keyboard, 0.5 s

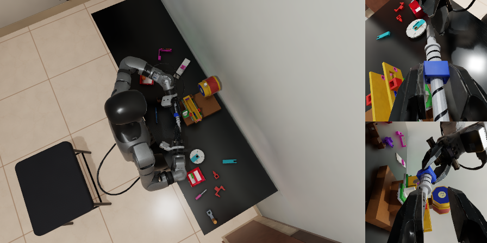R -33 1126 289, -9 -6 99, 15 -99 -4, 27. L -33 1124 362, 26 52 -81, -92 39 -4, 26. Camera 1257, 0 96 28, 100 0 0

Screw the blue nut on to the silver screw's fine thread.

R> d1 r1 i2 l33 L> x26
